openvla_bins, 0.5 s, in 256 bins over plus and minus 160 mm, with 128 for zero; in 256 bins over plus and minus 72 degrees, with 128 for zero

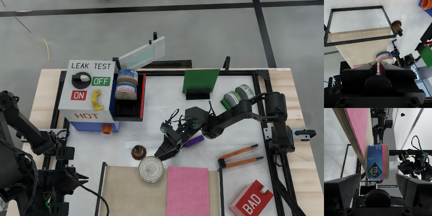R -13 172 880, -74 61 -28, -1 -44 -90, 68. L -230 212 746, 57 20 79, 2 -97 24, 0. Camera 1034, -1 -43 -90

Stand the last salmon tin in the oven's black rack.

123 132 126 128 128 128 216 128 128 128 128 128 128 0
